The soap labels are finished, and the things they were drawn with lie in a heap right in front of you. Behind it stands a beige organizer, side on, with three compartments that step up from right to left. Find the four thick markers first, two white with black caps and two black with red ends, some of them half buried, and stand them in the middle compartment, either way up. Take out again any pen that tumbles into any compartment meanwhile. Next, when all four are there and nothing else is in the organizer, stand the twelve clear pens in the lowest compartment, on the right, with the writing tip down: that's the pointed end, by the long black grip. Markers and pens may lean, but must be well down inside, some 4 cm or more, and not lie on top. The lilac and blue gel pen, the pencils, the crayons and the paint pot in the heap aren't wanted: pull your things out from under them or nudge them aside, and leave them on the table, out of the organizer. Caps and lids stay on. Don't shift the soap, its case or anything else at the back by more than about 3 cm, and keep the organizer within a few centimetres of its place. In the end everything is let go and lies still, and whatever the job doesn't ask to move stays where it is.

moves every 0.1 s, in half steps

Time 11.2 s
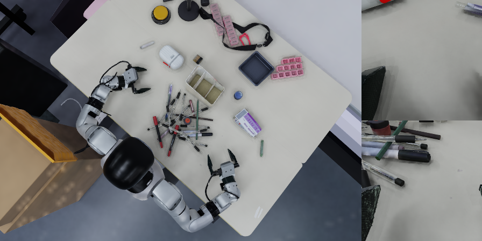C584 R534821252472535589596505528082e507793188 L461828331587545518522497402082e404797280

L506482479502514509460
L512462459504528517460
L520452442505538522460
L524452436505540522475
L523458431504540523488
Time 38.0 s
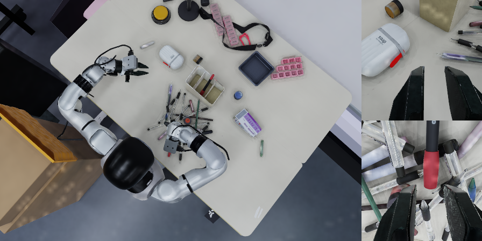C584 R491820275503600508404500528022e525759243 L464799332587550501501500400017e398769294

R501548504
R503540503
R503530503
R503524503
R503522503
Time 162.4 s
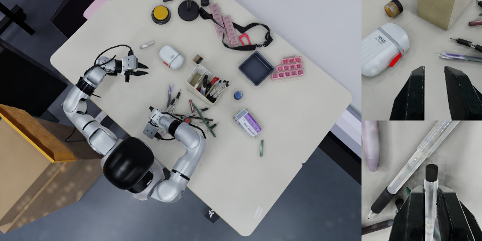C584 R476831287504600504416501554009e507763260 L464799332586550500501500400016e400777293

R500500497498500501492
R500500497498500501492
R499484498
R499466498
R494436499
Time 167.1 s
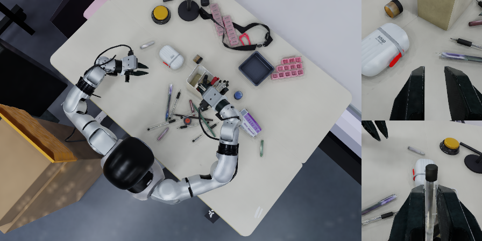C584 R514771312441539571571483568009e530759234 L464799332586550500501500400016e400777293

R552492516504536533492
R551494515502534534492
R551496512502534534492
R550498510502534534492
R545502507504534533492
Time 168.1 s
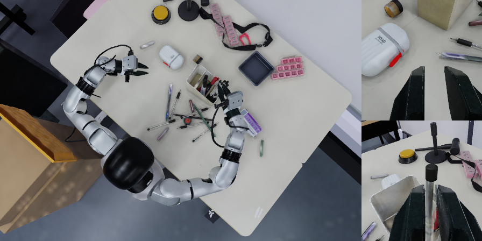C584 R532780314465518592593515532009e530771229 L464799332586550500501500400016e400777293

R498552494
R494562492e489542493
R494554492e491538495
R495538494
R499526496503500495492
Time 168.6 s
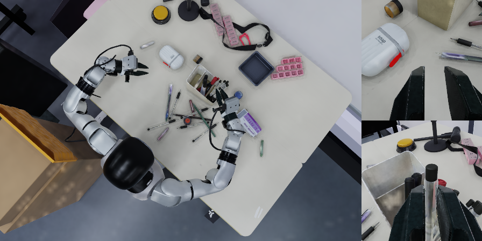C584 R531792312466518592593515532009e529777228 L464799332586550500501500400016e400777293

R495530497
R496526498
R496522498
R495522497
R493522498
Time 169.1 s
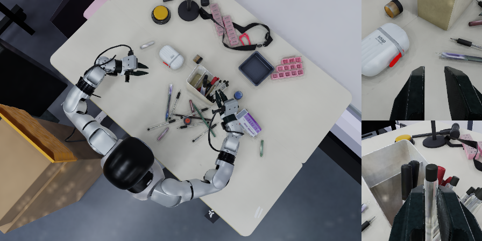C584 R531796312466517592594515532009e528780227 L464799332586550500501500400016e400777293

R493520498
R493520498
R495516497
R493512498
R494508499
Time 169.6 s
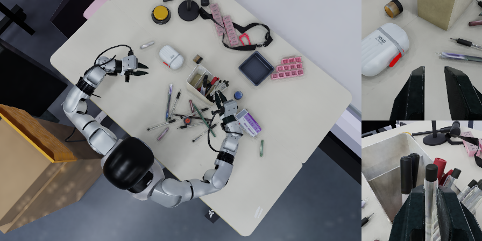C584 R531799311466517592594514532009e527781227 L464799332586550500501500400016e400777293

R494508499
R494506499
R494506499
R494506499
R496502498
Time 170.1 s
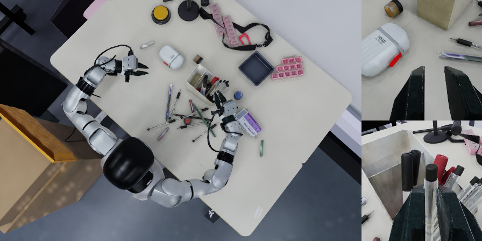C584 R531800311465518592594514533009e527782227 L464799332586550500501500400016e400777293

R497500500
hold
hold
hold
R501500502500500500514
R500500500500500500508
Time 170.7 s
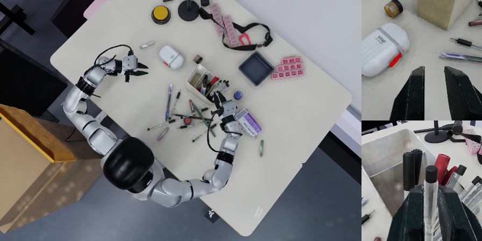C584 R531800311465518592593514533014e527782227 L464799332586550500501500400016e400777293

R500498500500500500505
hold
hold
hold
R509486477
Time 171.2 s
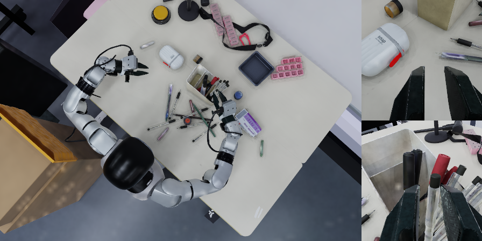C584 R531800311465518592594513533017e527781226 L464799332586550500501500400016e400777293

R519474451
R510470443500494497506
R493470451500486497506
R468482467497476487500
R453494474493470479500
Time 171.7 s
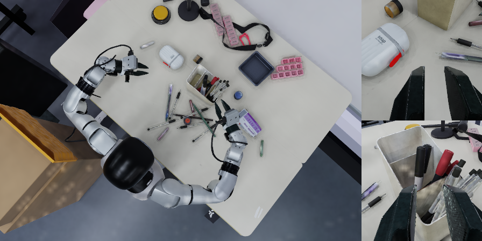C584 R531795300459523588591507540022e530777218 L464799332586550500501500400016e400777293

R439508480490466475500
R438514479487466472500
R435518478487466472500
R434520477487466469500
R431522477489466471500
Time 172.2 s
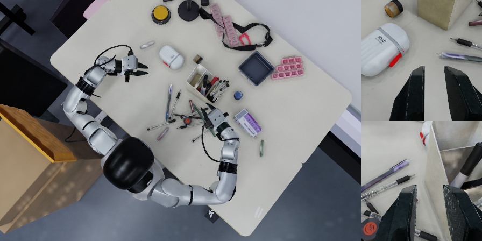C584 R516797296444540573577493563022e531773218 L464799332586550500501500400016e400777293

R433524475489466471500
R433526475489466471500
R431528474487466469500
R433528472486466470500
R433530475486466470500
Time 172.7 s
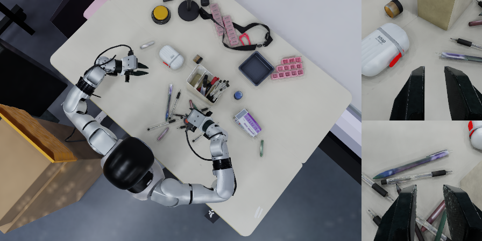C584 R501801291439559553555483582022e532770221 L464799332586550500501500400016e400777293

R436532476486466470500
R437534474487466469500
R440534474487468469500
R443536475486468470500
R447536477486468470500
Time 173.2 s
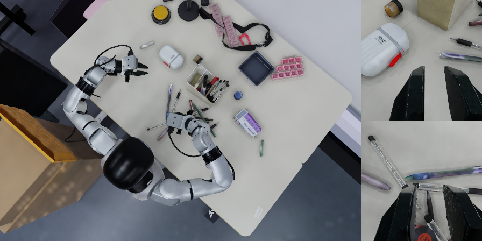C584 R486807286442576530525482595022e530767231 L464799332586550500501500400016e400777293

R452536477487468469500
R457536479487470469500e476502556
R462536479487470469500e470502558
R480524488491482479500
R487522490492482478500
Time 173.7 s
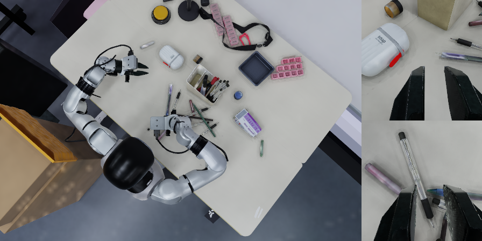C584 R477812282454588511500487599022e525766243 L464799332586550500501500400016e400777293

R482522491492480478500
R482520494493482482500
R492522496493486482500
R495520497493486482500
R493518498493484482500
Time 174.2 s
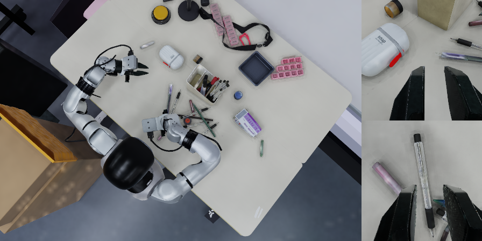C584 R473816280466594501482493598022e520764250 L464799332586550500501500400016e400777293

R497514500494488487500
R496514498496486485500
R496516498494484484500
R496518498495482481500
R500514500496488485500
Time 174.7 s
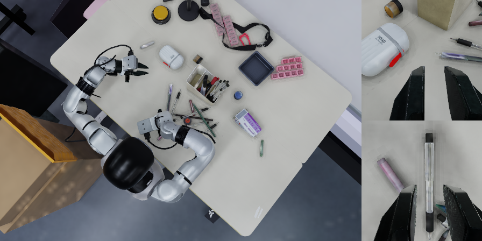C584 R471819278478597493469500595022e515763255 L464799332586550500501500400016e400777293

R503508503496494493500
R503504503
R501502504
hold
R500502503
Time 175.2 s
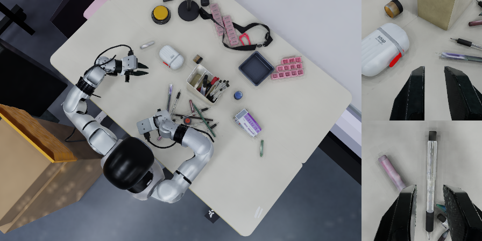C584 R471819279480598491467502594022e514763256 L464799332586550500501500400016e400777293

hold
hold
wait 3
R498524501
R498546501502502499500
R500556503
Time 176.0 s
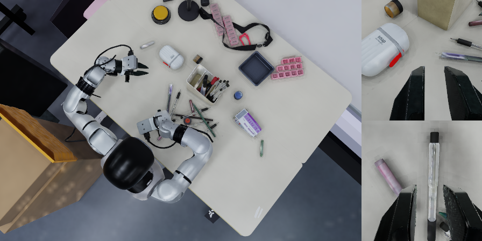C584 R471824278480598490468503595022e513765256 L464799332586550500501500400016e400777293

R503552503
R503542503
R503532503
R501518502
R500508503
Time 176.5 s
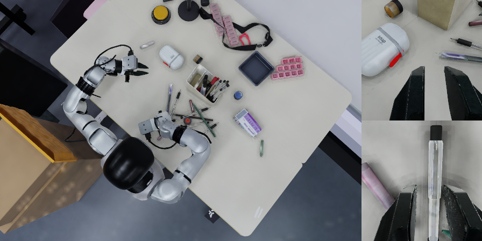C584 R471832279481598491468502595022e512770256 L464799332586550500501500400016e400777293

hold
hold
R499502498501498502478
R499502498501498502478
R499502496500498500490
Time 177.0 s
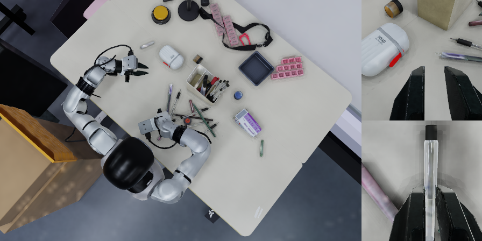C584 R471832279480598493468501595008e512770256 L464799332586550500501500400016e400777293

R500502497499500498492
R500502497499500498492
R500502497499500498492
R500484497
R500466497
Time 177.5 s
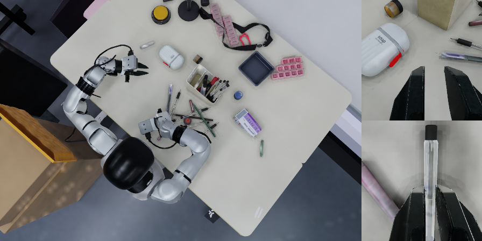C584 R472831279482598493468501595008e512769256 L464799332586550500501500400016e400777293

R497434497
R493412501
R492434499
R490466498
R493488498
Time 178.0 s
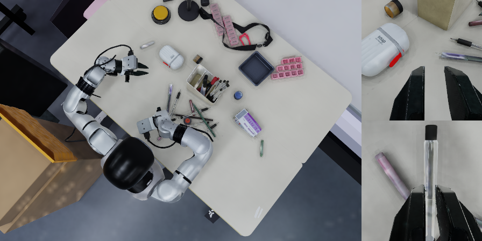C584 R472820279482598492468502595008e514763256 L464799332586550500501500400016e400777293

R496492501
R496492501
R497494503
R498496501
hold
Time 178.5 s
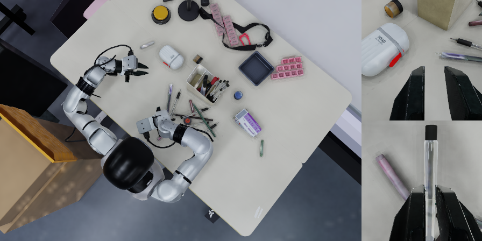C584 R471819279481598492468501595008e514762255 L464799332586550500501500400016e400777293

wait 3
R504478507506510513492
R509454514510522525492
R514440520512528534492
R513438525514528535492
R520440530514526535492
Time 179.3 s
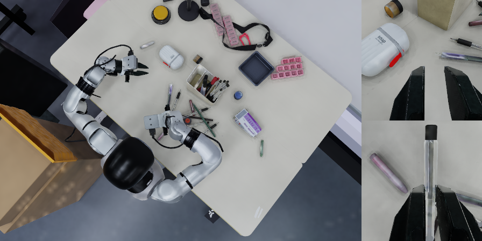C584 R476809283463593504487491599008e522762248 L464799332586550500501500400016e400777293

R524440535515526537492
R533440540515528537492
R537442545515528537492
R544444547517528536492
R547446547517528536492
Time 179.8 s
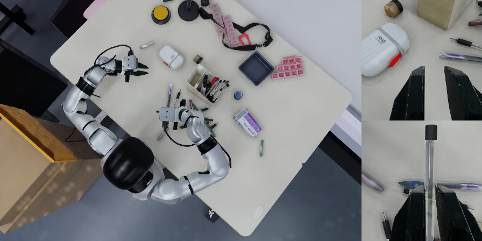C584 R484798291443579524512480597008e528764239 L464799332586550500501500400016e400777293

R550448547514528535492
R552448548514530535492
R557452546515530537492
R560456544517530536492
R561458543517530536492
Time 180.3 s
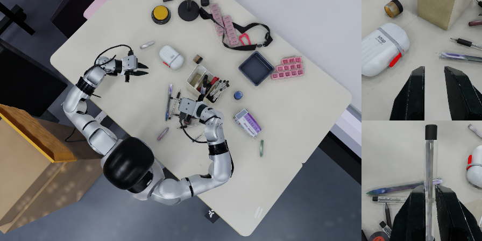C584 R496789301433559545540478589008e529767234 L464799332586550500501500400016e400777293

R563458541517532536492
R562462540515532537492
R559466537515530537492
R558468532517530536492
R557472528517530536492
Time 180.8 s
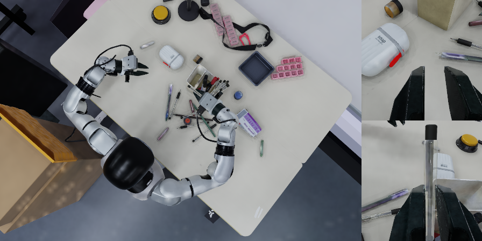C584 R510783309434536566565483574008e529771233 L464799332586550500501500400016e400777293

R554476525517530536492
R553476523517530536492
R551480518515530534492
R550482513515530534492
R547486510517530536492
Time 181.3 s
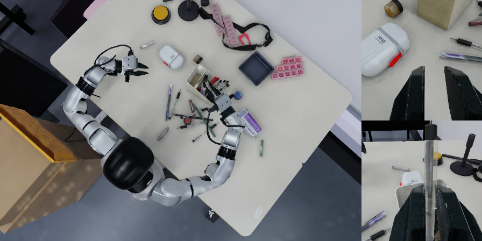C584 R522780313446513583583495555008e528776232 L464799332586550500501500400016e400777293

R545488507517530536492e488538489
R541490502517530536492
R538492499515530534492
R526504497513522525492
R514516498511516519492
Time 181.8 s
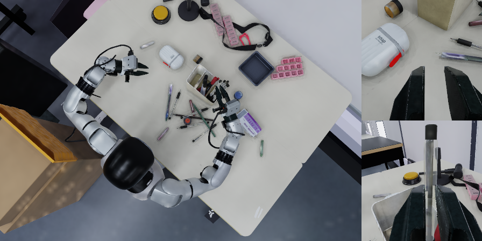C584 R530782313465494594593513535008e525785229 L464799332586550500501500400016e400777293

R502526499508508509492
R496534498505502503492
R491552495
R488566495
R485562494
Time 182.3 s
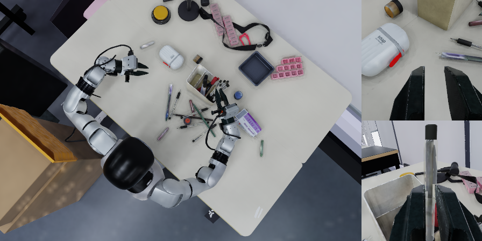C584 R531791312469489595593516532008e522790228 L464799332586550500501500400016e400777293

R486552496
R486546496
R485542497
R485536497
R486530499
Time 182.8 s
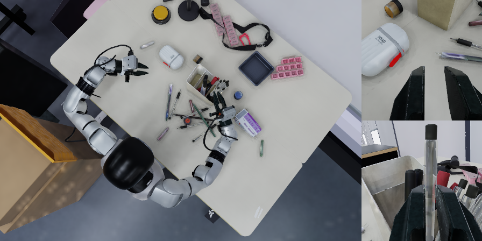C584 R530799311470488594593515532008e519793230 L464799332586550500501500400016e400777293

R487528497
R487526497
R486522499
R484524500
R484522500
